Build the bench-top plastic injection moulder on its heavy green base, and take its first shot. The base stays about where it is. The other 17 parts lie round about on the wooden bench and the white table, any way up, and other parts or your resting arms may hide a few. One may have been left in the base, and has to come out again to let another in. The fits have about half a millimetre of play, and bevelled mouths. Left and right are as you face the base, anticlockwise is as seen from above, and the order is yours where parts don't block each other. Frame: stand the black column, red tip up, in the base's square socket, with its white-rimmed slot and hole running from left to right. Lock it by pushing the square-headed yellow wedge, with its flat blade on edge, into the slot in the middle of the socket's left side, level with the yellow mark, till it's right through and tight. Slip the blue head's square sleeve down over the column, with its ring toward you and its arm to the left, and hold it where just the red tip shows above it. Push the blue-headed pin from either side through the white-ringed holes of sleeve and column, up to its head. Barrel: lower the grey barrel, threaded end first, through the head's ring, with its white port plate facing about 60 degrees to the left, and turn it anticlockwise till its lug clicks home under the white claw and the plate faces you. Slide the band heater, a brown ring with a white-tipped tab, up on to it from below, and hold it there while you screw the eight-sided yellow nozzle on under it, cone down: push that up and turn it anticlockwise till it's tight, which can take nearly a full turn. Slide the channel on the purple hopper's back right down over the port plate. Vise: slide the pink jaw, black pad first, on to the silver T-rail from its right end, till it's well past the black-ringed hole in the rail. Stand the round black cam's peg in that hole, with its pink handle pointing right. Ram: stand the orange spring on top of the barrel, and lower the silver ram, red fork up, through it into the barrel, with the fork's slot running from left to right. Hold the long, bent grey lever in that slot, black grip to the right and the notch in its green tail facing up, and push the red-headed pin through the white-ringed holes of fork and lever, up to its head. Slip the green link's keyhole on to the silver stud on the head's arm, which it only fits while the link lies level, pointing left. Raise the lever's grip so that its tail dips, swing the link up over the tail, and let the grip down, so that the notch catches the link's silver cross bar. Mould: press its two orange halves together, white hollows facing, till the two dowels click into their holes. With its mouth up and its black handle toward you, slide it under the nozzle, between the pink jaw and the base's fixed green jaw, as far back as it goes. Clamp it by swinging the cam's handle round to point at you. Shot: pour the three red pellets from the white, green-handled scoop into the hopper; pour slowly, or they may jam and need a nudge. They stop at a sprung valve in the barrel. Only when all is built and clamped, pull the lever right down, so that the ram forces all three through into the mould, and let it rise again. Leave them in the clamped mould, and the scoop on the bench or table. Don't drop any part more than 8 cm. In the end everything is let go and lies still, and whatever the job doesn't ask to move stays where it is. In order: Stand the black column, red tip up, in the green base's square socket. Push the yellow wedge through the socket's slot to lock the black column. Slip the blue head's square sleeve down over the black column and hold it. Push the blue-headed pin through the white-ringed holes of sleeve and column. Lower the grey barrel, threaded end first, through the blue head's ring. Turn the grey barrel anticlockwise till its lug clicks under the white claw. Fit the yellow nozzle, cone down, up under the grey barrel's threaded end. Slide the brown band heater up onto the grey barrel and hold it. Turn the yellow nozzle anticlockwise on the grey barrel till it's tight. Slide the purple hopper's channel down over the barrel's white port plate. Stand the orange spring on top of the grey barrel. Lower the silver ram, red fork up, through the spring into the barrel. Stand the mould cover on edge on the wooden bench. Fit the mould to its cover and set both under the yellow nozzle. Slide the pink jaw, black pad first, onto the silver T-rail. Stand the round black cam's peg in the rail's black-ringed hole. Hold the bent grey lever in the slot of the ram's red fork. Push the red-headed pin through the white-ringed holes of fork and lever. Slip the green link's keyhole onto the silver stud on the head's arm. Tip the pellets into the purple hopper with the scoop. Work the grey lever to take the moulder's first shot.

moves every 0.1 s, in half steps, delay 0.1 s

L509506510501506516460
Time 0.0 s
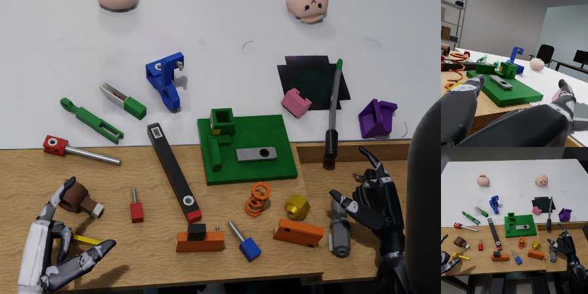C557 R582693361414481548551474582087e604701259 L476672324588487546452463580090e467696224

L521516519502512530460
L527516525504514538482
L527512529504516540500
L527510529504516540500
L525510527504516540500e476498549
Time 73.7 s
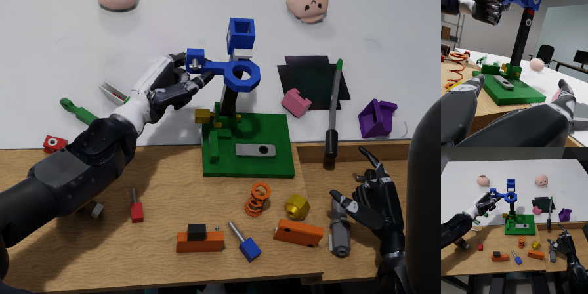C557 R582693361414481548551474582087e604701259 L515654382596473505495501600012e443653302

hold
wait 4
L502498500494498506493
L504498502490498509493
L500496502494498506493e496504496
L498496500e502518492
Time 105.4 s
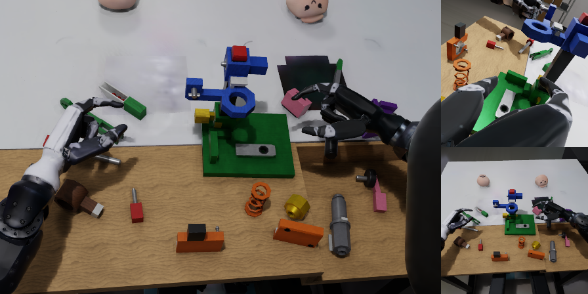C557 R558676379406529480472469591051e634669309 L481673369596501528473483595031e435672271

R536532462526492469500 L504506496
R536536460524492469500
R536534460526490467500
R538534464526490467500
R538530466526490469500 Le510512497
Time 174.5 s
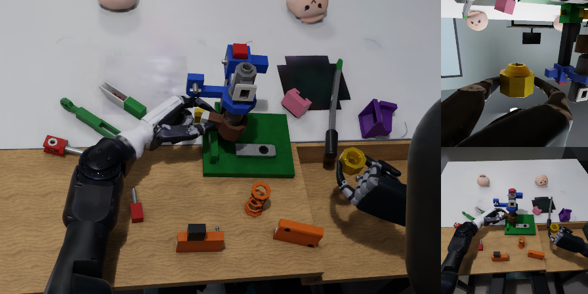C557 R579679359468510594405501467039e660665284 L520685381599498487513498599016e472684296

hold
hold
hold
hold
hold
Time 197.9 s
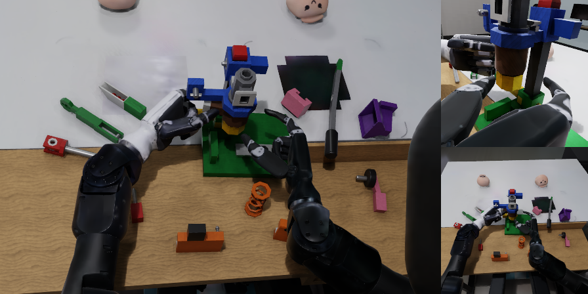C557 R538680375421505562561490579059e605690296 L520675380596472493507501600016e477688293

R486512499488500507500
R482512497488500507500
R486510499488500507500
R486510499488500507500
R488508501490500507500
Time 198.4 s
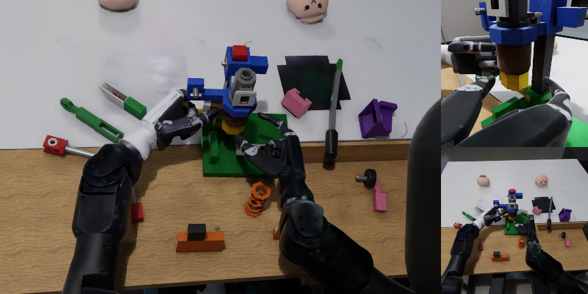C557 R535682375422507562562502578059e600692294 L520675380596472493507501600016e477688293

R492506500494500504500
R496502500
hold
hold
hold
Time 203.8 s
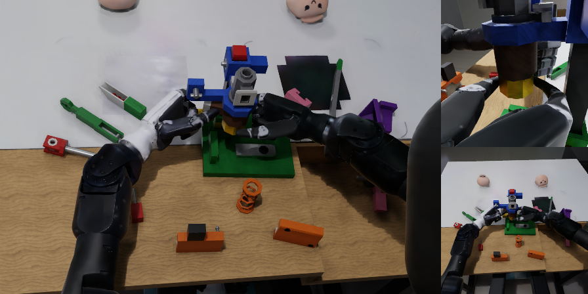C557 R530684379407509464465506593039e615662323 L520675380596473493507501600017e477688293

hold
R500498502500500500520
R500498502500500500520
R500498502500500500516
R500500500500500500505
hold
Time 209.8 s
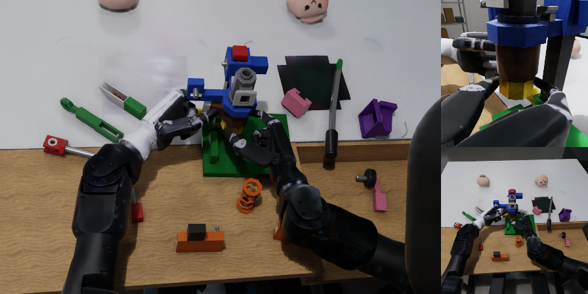C557 R529684379412508548548499588039e607682307 L520675380596473493507501600017e477688293

R502502500500500500466
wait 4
R500500500498486500490
R502498502498472500490
R508500504498464498490
R512502509500466498490
R514502509500466498490
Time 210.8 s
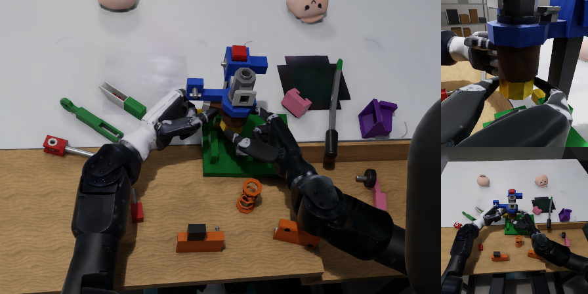C557 R529684379405508530530499595039e614678310 L520675380596473493507501600017e476688293

R512502509498466498490e539456530
R514502509498468496490e530456532
R511498511500466496490
R509496510500466498490
R506498508500466498490
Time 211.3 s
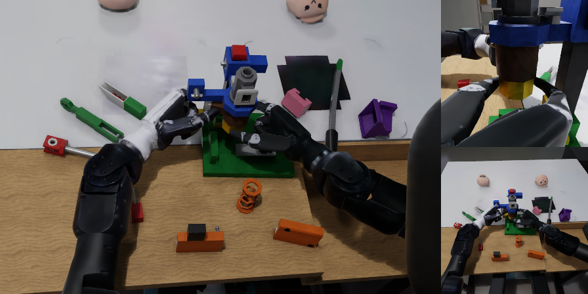C557 R529684379400507499499499600039e620670316 L521675380596472494507501600017e477688293

R506498508500466498490
R502498506500464498490
R500496504502478498490
R498496504502492498490
R498496504
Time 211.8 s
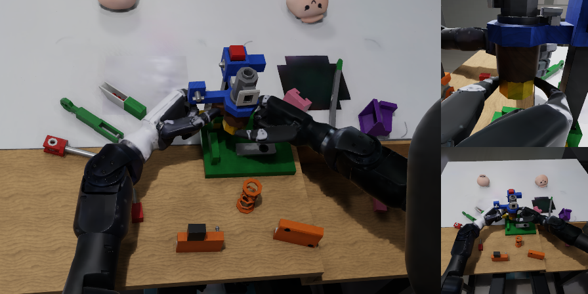C557 R530684379404508475474499597039e619664321 L521675380596472493507501600017e477688293

R500498504
R500498504
hold
R500498504
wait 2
L500500500500498500530
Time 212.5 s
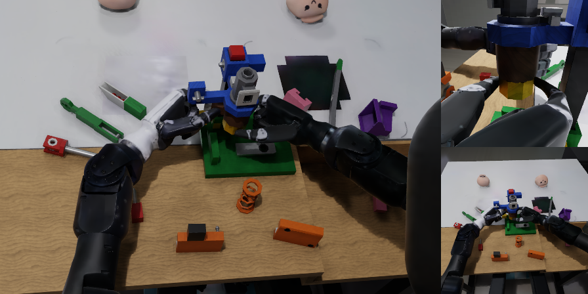C557 R530684379404508474474498596039e618664321 L521675380596472493507501600017e477688293

L500500500500498500530
L500498500500500500519
L500502500498500500505
hold
hold
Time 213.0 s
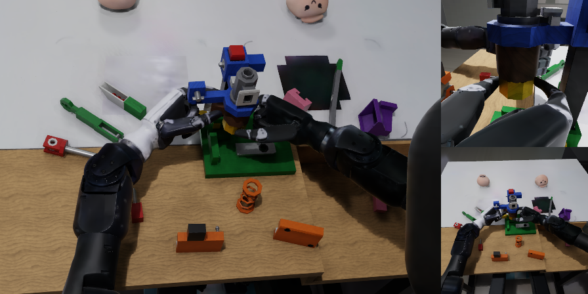C557 R530684379404508474474498596039e618664321 L521674380596472493507500600035e477688293

hold
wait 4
R500500500500500500525
R500500500500500500525
R500500500500500500518
R500500498498500500506
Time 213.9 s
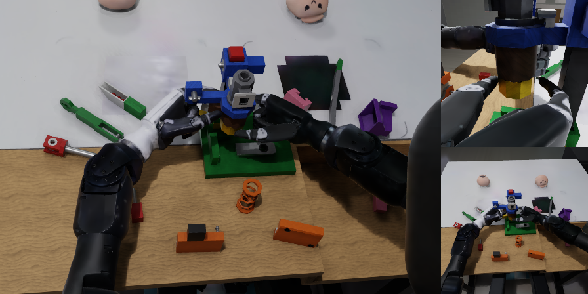C557 R530684379404509474474498596052e618664321 L521674380596472493507500600035e477688293

hold
hold
hold
hold
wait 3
R520490505500500500528 L476506503
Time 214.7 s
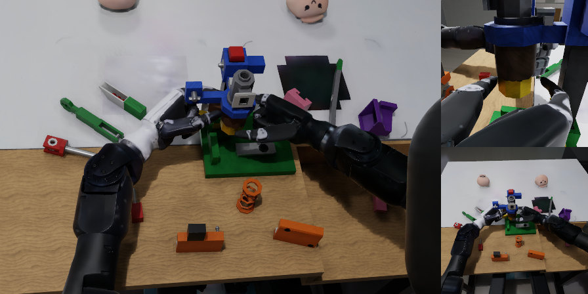C557 R530684379404509474474499597053e619663321 L521674380596472493507500600035e476688293

R542480510500500500528 L454514504
R559476517502502498515 L436518503502498502500
R569474523502504496500 L426514502504496504500
R579484530505506488500 L426504490507490510500
R582496532505506480500 L427496478511486517500
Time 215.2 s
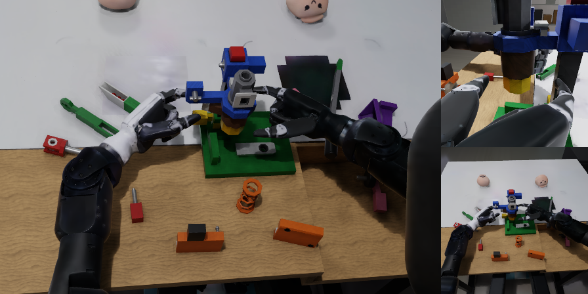C557 R537680380404508473473499596079e624661321 L512678380596472494506501600035e473687293

R577502530505506478500 L433494471513484519500
R577502528507506476500 L431502469509482520500
R579504528507508474500 L432502465509482520500
R579504528505508476500 L434500465511484521500
R579504528505508476500 L434502465509484520500
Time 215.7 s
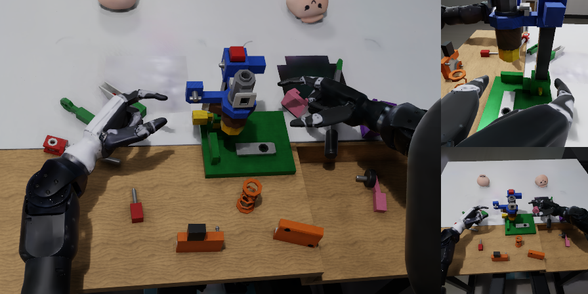C557 R556681388405526480480501598079e634653321 L496675374599485505493490599035e463689283

R579504526507506474500 L436500465509482520500
R579504526507506474500 L438498465509482520500
R581504526505508474500 L461502476503488514500
R581506524505508474500 L481506487500496506500
R577504522505508476500 L494504496
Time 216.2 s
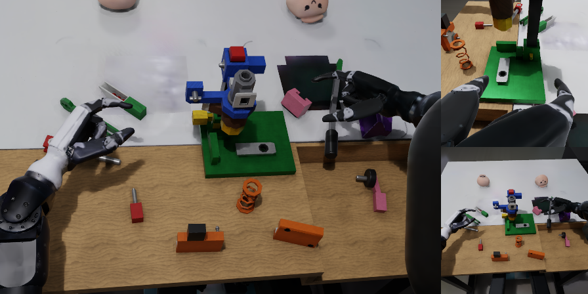C557 R571682393410542485484501599079e640646320 L484673368599496517483483597036e456690273

R579508522505508476500 L498504498
R579512520503508474500
R577512520503508476500
R575514520503508478500e514490493
R575518518505508478500
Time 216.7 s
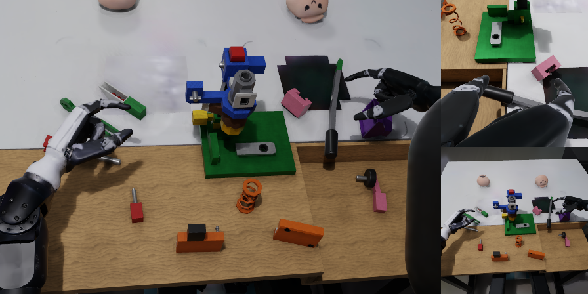C557 R590686398420560493491501600079e645641319 L483674368598496517483483597036e456690273

R569522513503508480500
R548516506501504486500
R538516506501504488500
R534518504501504488500
R534518504501504488500
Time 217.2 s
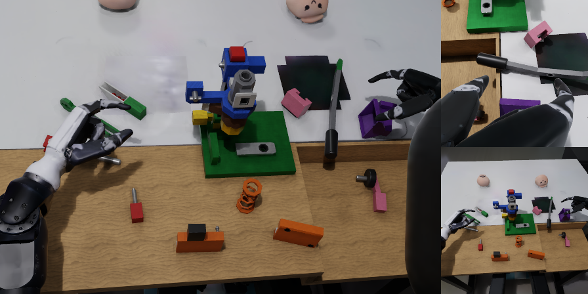C557 R601689401427569497496500600079e646640319 L483674368599496517483483597036e456690273

R530514503501502490500
R524512503500502492500
R520510503502500492500
R516510501500500492500
R516510501500500494500
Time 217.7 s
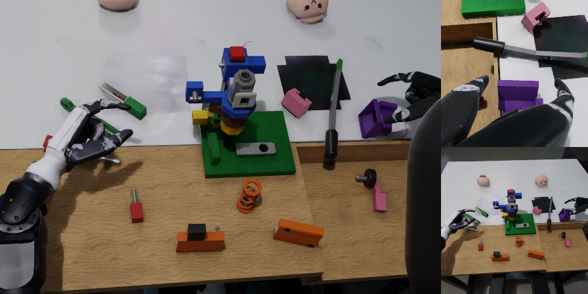C557 R607692402432574499499500600079e646640318 L483674368599496517483483597036e456690273

R516508503500500494500
R516510503500502494500
R508508500
R504504498
R502504498
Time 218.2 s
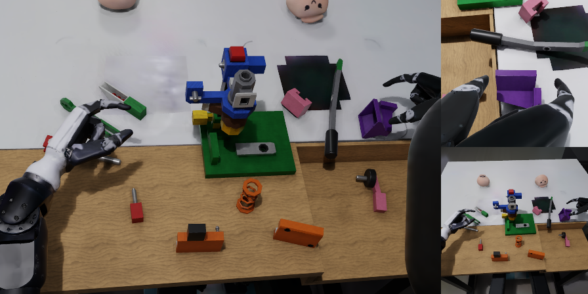C557 R610693402434575500501500600079e646640318 L483674368599497517483483597036e456690273

R502504498
R502504498
R502504498
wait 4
R494514500
R490526499
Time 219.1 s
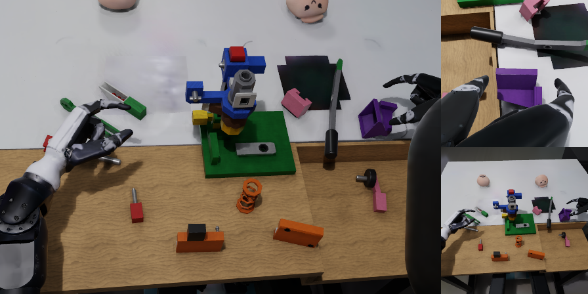C557 R611694402435576500500500600079e646640318 L483674368599497517483483597036e456690273

R488532497500500498500
R486528495
R488522497
R490518499
R490516499
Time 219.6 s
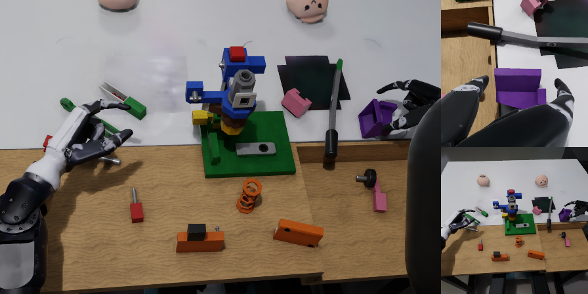C557 R609699402436577500500500600079e644642319 L483674368599497517483483597036e456690273

R490516499
R490516499
R490516499
R492510500
R496506500
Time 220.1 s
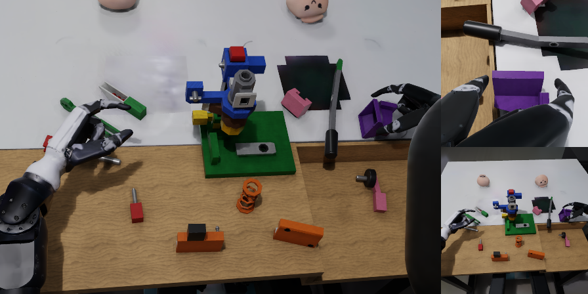C557 R607702402436577500500500600079e643644319 L483674368599497517483483597036e456690273

hold
hold
hold
hold
R500500500502500500460
R500500500502500500460
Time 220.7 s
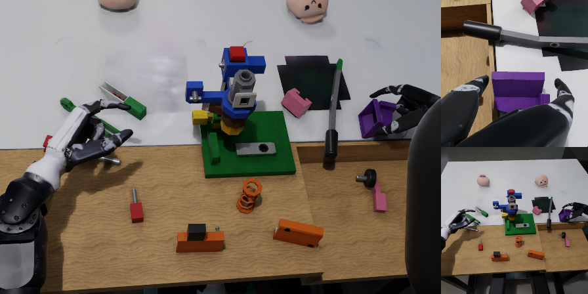C557 R607702402436577500500500600072e642645319 L483674368599497517483483597036e456690273

R500500498500500500460
R502500500500502500460
R502500500500500500460
R500500500500500500460
hold
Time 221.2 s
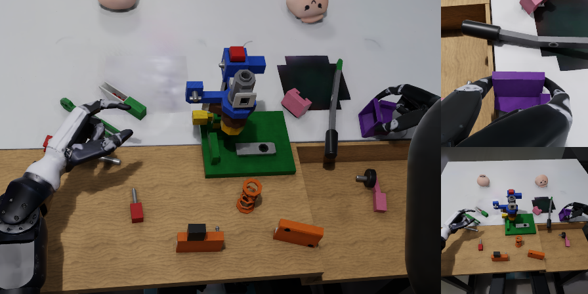C557 R607702402436577501500499600058e642645319 L483674368599497517483483597036e456690273

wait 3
R498474498
R496450498500500502490
R477428483501496516490
R461414474503496528490
R450422459502494534490
R448432453502494536490
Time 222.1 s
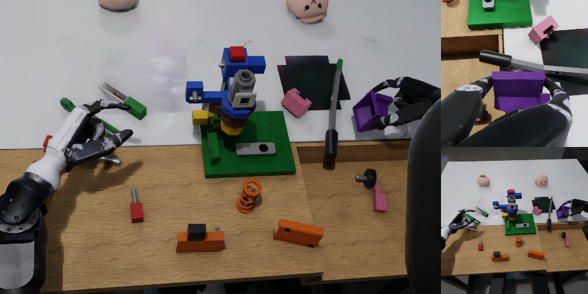C557 R599690397427568498497499600058e648641316 L483674368599497517483483597036e456690273

R449442447498494536490
R447442445498494536490
R443438445498494538490
R441438445498494538490
R439440445498494538490
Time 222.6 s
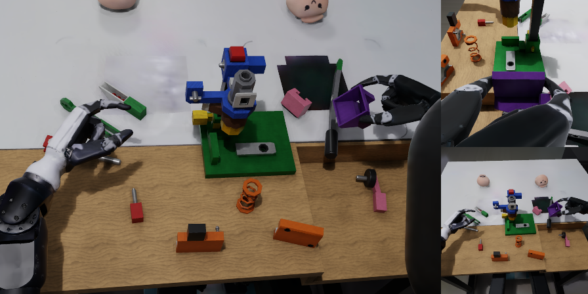C557 R585675387410544494492497600058e655641310 L483674368599497517483483597036e456690273

R437440445498492538490
R435440445496492538490
R435440447496494538490
R431438446496492540490
R427440446496492540490
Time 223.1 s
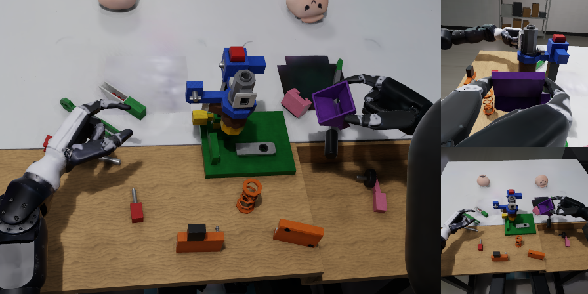C557 R571659375402515490489496599058e656646306 L483674368599497517483483597036e456690273

R424442452494492540490
R424442454494492540490
R422446460494492542490
R418450464494492542490
R421464478492494538490
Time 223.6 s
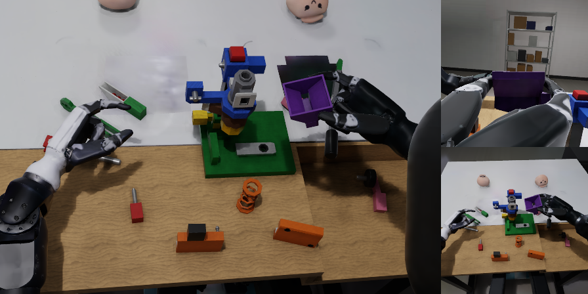C557 R553644364403480485486494599058e649656308 L483674368599497517483483597036e456690273

R430474489492496532490
R444482497493498526490
R456486498495498520490
R466494502497498516490
R474500505497500512490e456538494
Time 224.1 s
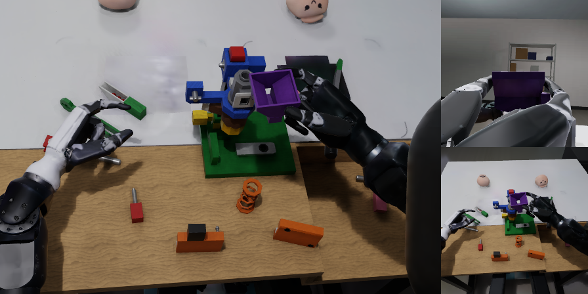C557 R540639361410459484484495599058e636666311 L483674368599497517483483597036e456690273

R480504507498500510490e460536492
R480508501496498508490
R480510501496500508490
R482506501498500506490
R482506503500500506490
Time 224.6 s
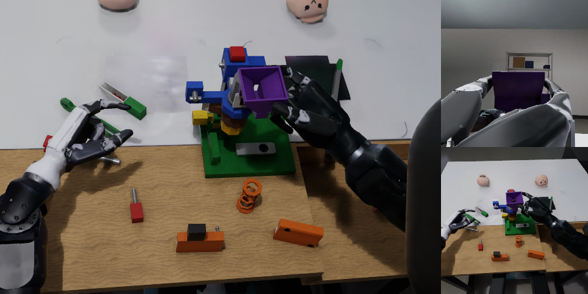C557 R536640363413453486486497599058e629672310 L483674368599497517483483597036e456690273

R488502501e474522491
R492498500e482518491
R496500498
R496500496
hold
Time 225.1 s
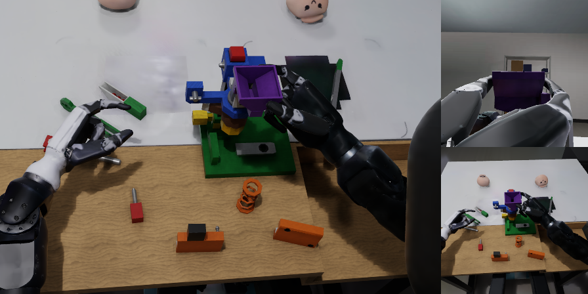C557 R535641364414451487487496599058e625675309 L483674368599497517483483597036e456690273

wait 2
R498502500498500498490
R498504502496498496490
R500508502
R500508500
R500514500
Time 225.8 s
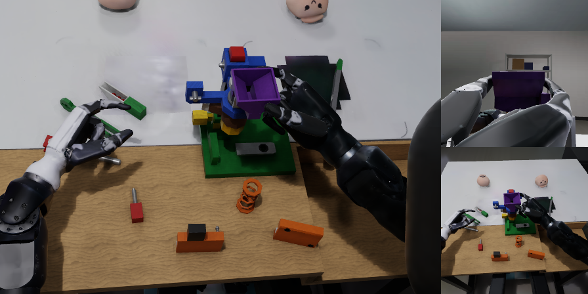C557 R534642364413452487486497599058e625675309 L483674368599497517483483597036e456690273

R500516498
R500514500
R500514500
R500510502e494508492
R500510502e496508494
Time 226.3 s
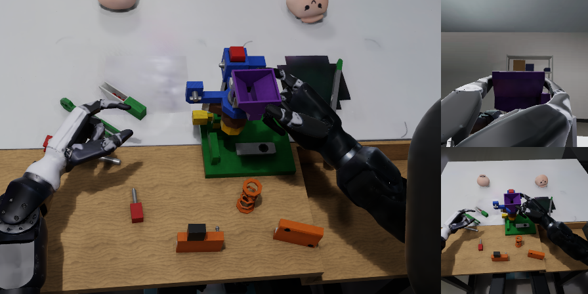C557 R534642364414452486486496599058e625675308 L483674368599497517483483597036e456690273

R498512500
R500510502
R500510500
R498508500
R498508500
R500508500
R500508500
R500508500
R498506500
R498506500
R498506500
R498506500
R500504500
R500504500
R498504500
R498504500
R498504500
R498504500
R498504500
R496502502502502498490
R494502504
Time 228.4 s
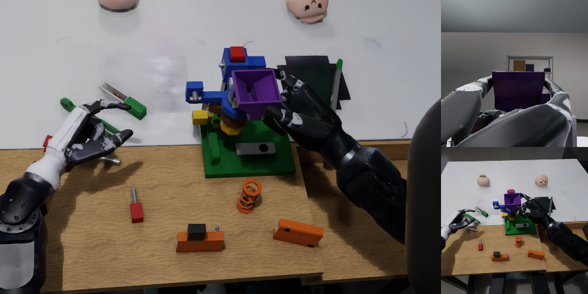C557 R535642363414451485486496599058e625676308 L483674368599497517483483597036e456690273

R498502500
R504500496
R504500502
R502500506
R500502504
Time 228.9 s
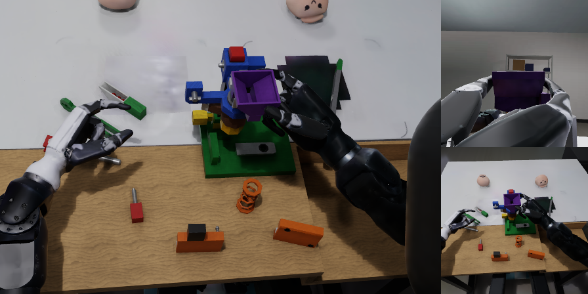C557 R534642363414452485486495599058e624677308 L483674368599497517483483597036e456690273

R498504502
R498504500
hold
R500504502
hold
R500504502
hold
R500504502
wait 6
R500500508
R501498516498500500490
R498498510
R494498502
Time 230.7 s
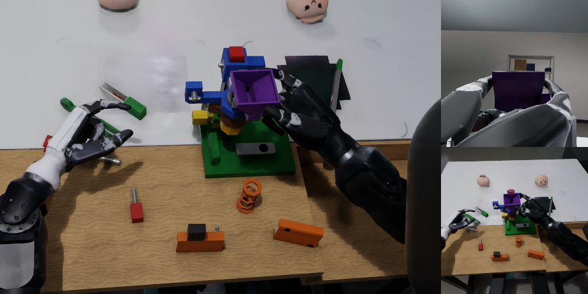C557 R534642363414452484485494599058e624676308 L483674368599497517483483597036e456690273

R502498496
R508500494
R510500501
R512498509
R510498508
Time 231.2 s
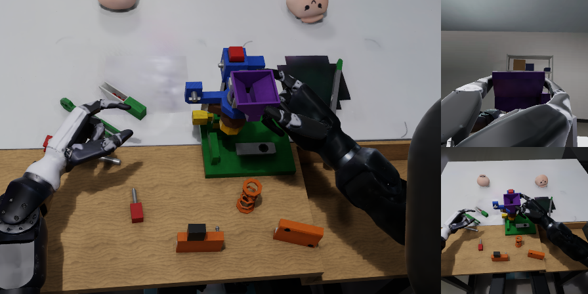C557 R534642363414452485485495599058e624677308 L483674368599497517483483597036e456690273

R501498512
R495498514
R497498514
R500500506
R504502500
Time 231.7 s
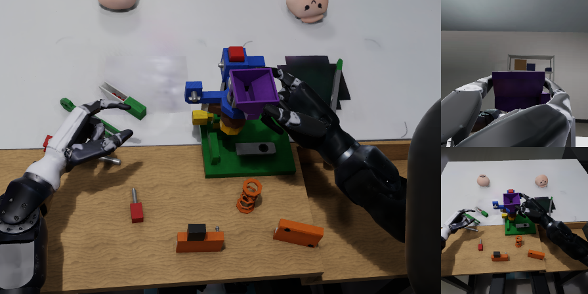C557 R534642364414452484485495599058e624676308 L483674368599497517483483597037e456690273

R504502500
R504502502e496508492
R504502502e496508494
hold
hold
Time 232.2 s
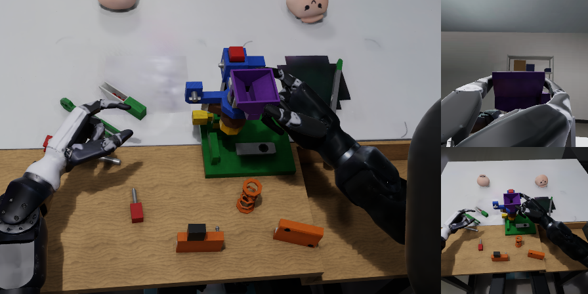C557 R534642364414451485485495599058e623677307 L483674368599497517483483597037e456690273

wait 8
R502488500
R502474498502502500490
R502476496
R502478498
R504480498504500504490
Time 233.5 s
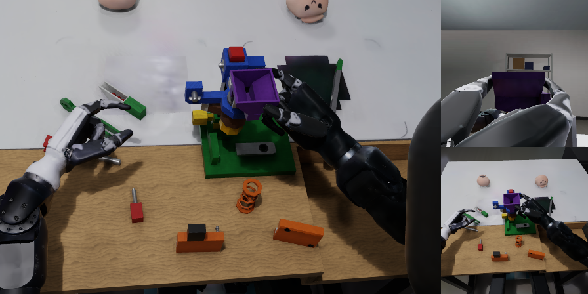C557 R534642364413453486486497599058e624677307 L483674368599497517483483597037e456690273

R504480500504500504490
R504480500504500504490
R502480498504500504490
R502480498
R502482500
R504486502
R504490500
R502494500
R502496500
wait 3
R502498500504502502490
R506498500506502502490
R504498498
hold
hold
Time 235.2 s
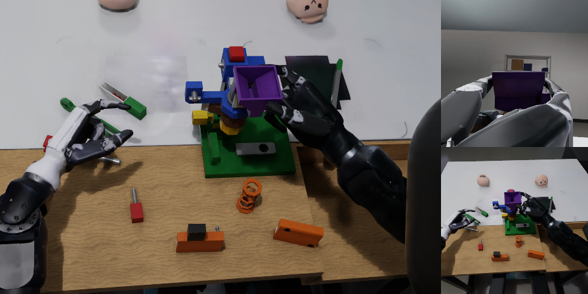C557 R535641364413452486487494599058e624677307 L483674368599497517483483597037e456690273

hold
R500504498498500500490
R498508498496500498490
R498512500
R500514500
R500516500
R498520500
R498516500
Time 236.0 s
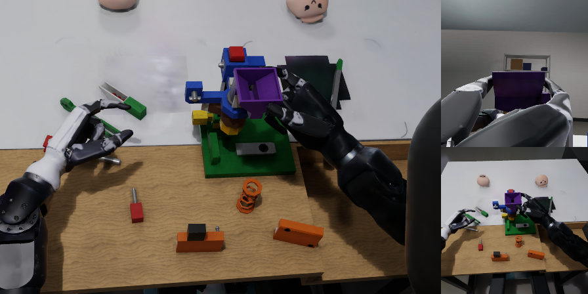C557 R535642364413452487488495599058e624677307 L483674368599497517483483597037e456690273

R498514500
R498512500
R498510500
R498510500
R498510500
R498508500
